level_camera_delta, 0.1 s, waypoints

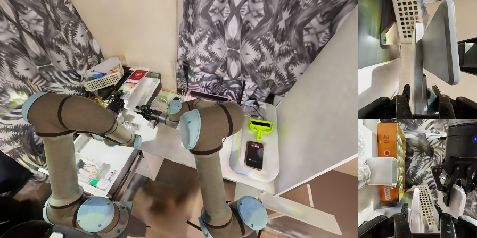R -261 757 696, -92 2 40, -2 -100 1, 42. L -355 665 748, 14 1 99, -6 -100 2, 38. Camera 919, 1 77 63, 100 -1 0

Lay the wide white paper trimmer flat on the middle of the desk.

R500500500500500500507 L500500500499500500463
